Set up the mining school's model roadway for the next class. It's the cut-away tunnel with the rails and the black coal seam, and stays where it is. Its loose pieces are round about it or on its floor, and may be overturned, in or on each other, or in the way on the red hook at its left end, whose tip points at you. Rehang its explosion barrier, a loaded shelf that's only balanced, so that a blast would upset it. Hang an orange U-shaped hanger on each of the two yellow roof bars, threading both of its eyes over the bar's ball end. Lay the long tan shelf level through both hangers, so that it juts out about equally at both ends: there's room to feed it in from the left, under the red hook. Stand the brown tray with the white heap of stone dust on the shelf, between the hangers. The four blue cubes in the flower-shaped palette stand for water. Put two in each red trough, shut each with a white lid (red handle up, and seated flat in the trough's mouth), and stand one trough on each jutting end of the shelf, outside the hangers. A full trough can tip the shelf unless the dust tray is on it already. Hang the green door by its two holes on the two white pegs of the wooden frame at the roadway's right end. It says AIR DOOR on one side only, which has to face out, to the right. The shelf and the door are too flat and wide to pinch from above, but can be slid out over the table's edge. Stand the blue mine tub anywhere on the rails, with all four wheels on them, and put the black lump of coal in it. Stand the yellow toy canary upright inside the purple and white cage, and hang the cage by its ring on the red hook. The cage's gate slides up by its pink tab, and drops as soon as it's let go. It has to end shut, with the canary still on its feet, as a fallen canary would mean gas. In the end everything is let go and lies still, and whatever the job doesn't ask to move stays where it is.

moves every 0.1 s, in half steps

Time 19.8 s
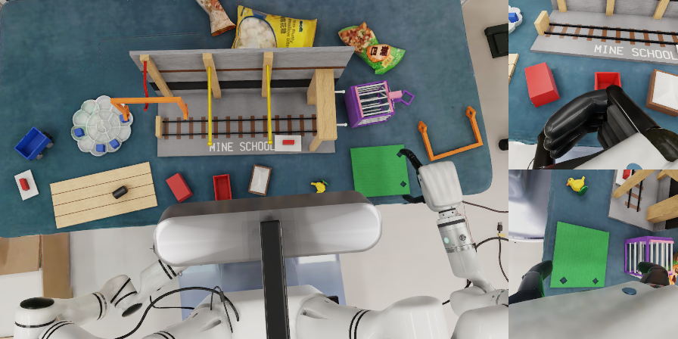C582 R590744282458585530482460590105e625667216 L470766264486564575598500518059e396695203

L395484502496478500500
L383486501494474501500
L377488503494472503500
L377492505494472503500
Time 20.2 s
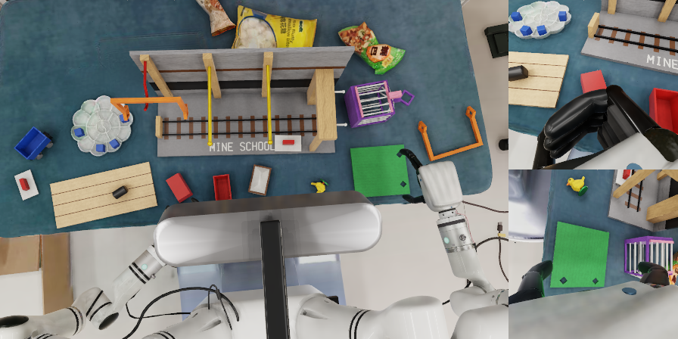C582 R590744282458585530482460590105e625667216 L447764264472567568594502535059e390687196

L377496507496472504500
L377498507496472504500
L389502508494474503500
L403504509495476506500
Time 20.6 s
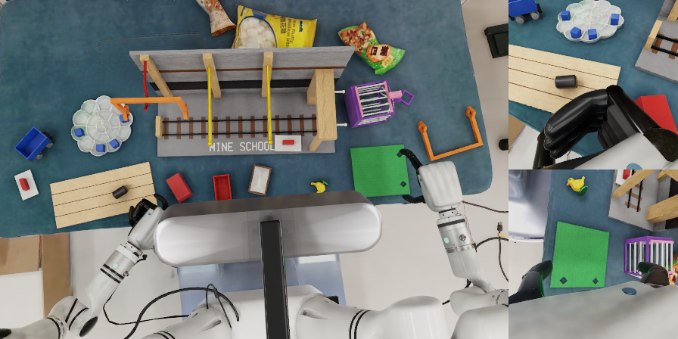C582 R590744282458585530482460590105e625667216 L424765265458569559585507552059e388682192

L433506510498482504500
L457506506498486502500
L482502504498494500500
L494500501
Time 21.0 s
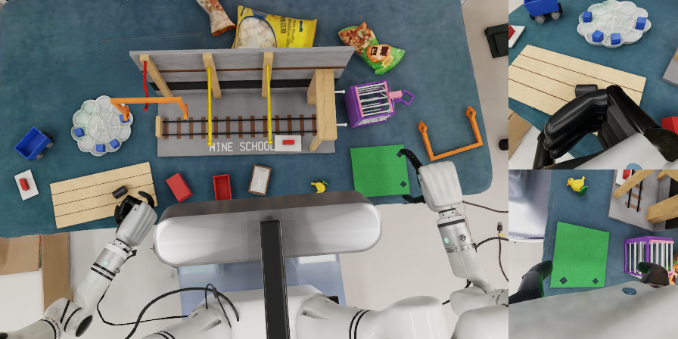C582 R590744282458585530482460590105e625667216 L416766266453570554580509559059e387681191

hold
L502498504
L502498504
hold
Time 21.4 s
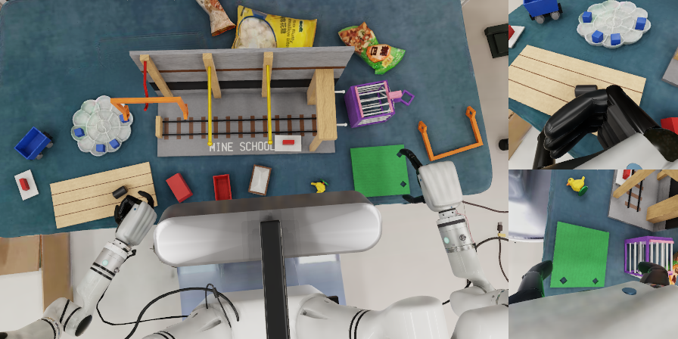C582 R590744282458585530482460590105e625667216 L416766266453570554581509559059e387681191

hold
hold
L479514510500494502500
L458526520498488502500
L461534527498490500500
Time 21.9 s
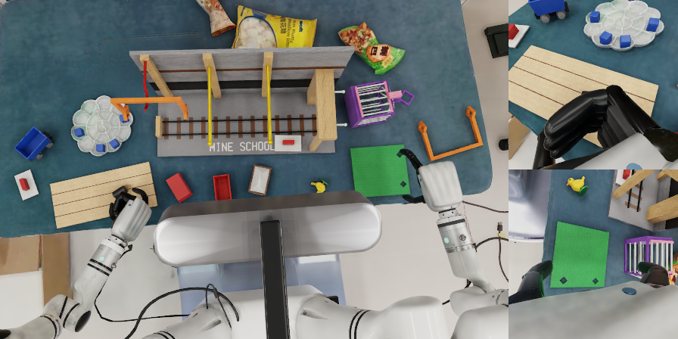C582 R590744282458585530482460590105e625667216 L410769269450570551578510562059e388683192

L473536528
L484528523
L491520515
L499512506
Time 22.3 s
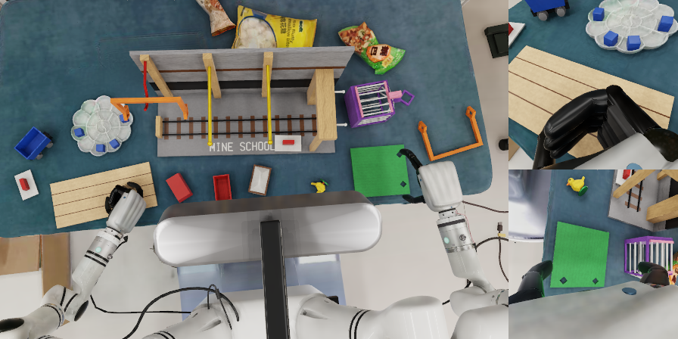C582 R590744282458585530482460590105e625667216 L406774273449570550577510563059e390687196

L504506502
L506502501500500500460
L504500498500500500460
L502502498500500500464
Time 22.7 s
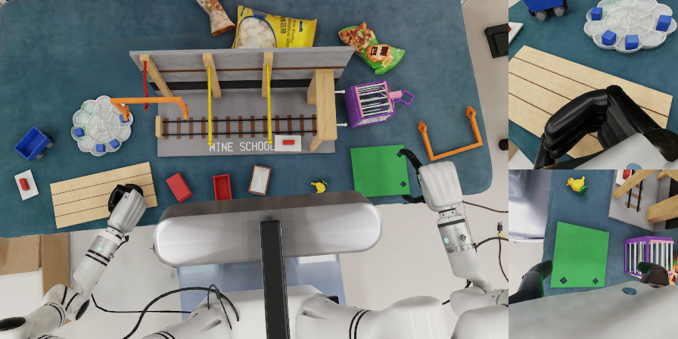C582 R590744282458585530482460590105e625667216 L406775273449570551577510563038e391688196

L500502498500500500467
L502500498500500500467
L502500498500500500467
L500484498
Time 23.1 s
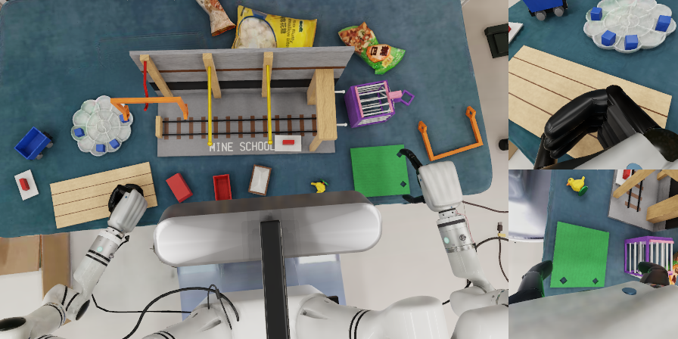C582 R590744282458585530482460590105e625667216 L407774273450570551577510563038e390687196

L498468498
L494446501
L492434501
L492458501
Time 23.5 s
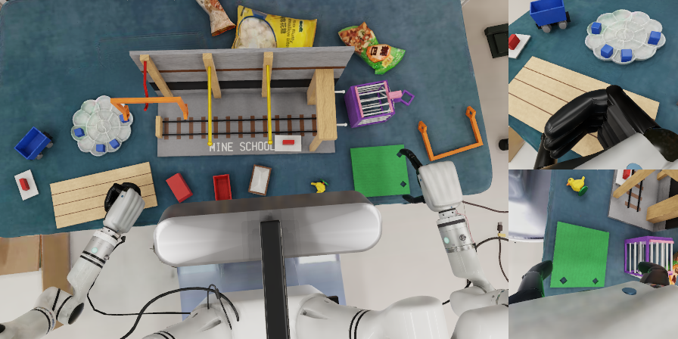C582 R590744282458585530482460590105e625667216 L407765273450570551577510563038e387679195

L492486499
hold
hold
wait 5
L487498507500496500490
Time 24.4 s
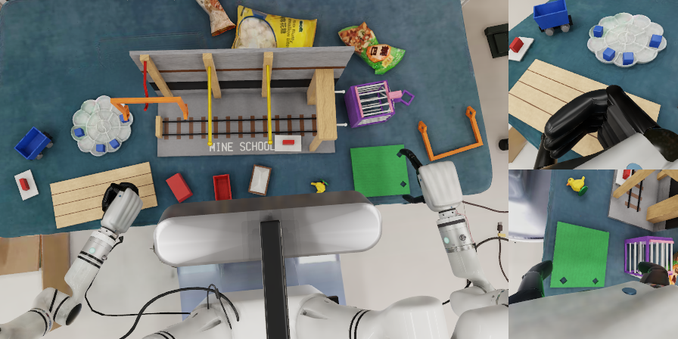C582 R590744282458585530482460590105e625667216 L406764273449570550577510563038e386677195

L477496514500494500490
L447490529500488500490
L424484541502482500490
L405478554502476500490
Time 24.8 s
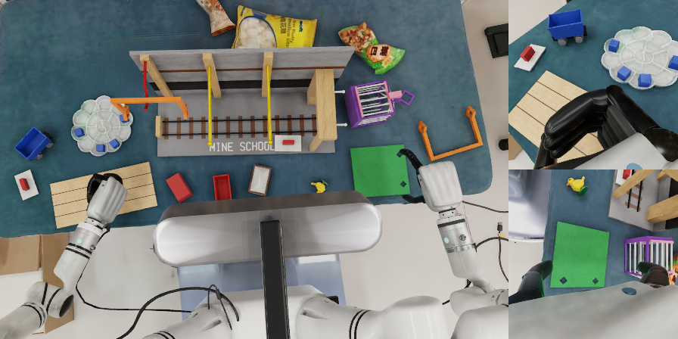C582 R590744282458585530482460590105e625667216 L394762279444570544569510572038e386676196

L398478557500474500490
L392474562502472502490
L392476562502472502490
L396480561500472500490
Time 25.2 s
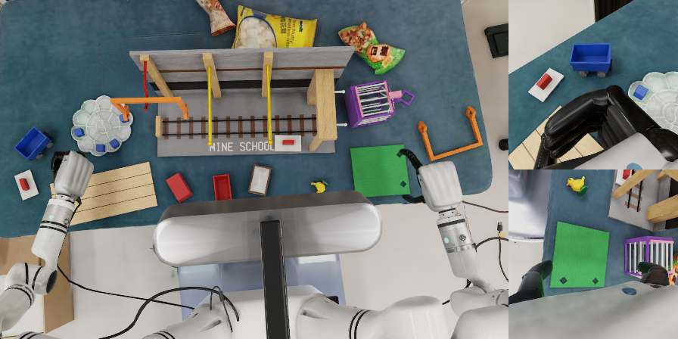C582 R590744282458585530482460590105e625667216 L371757291436570532553510584038e386675202

L396482561500474500490
L406492558502474500490
L419500553500476502490
L444516541498478500490
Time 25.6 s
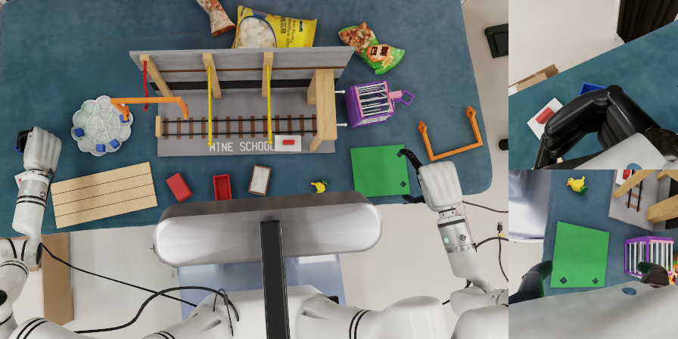C582 R590744282458585530482460590105e625667216 L351756301431569519536510593038e389678210

L455520536500480500490
L480532520500488498490
L497534512
L508530505
